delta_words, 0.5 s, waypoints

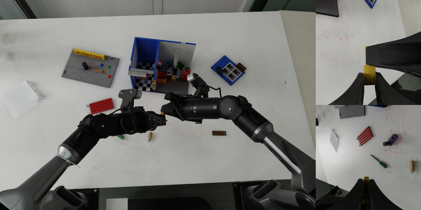R 32 736 258, -72 66 21, 63 75 -22, 6. L 10 737 229, 70 65 30, 71 -67 -22, 13. Camera 957, 1 94 35, 100 -1 0

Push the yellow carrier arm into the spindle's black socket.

R tipaway 0 open 10 L near 1 cw 1 close 13
